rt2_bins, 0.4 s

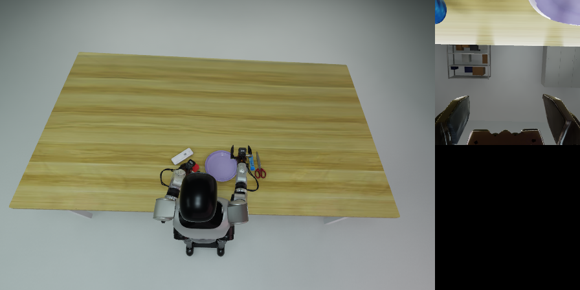R 423 -180 104, 98 1 -21, -1 100 -2, 80. L 308 81 30, 58 -38 -72, 55 83 1, 71. Camera -168 -50 1225, 47 0 -88, 4 -100 2

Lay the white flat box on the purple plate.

0 128 128 128 128 128 128 0 135 141 154 128 132 132 0
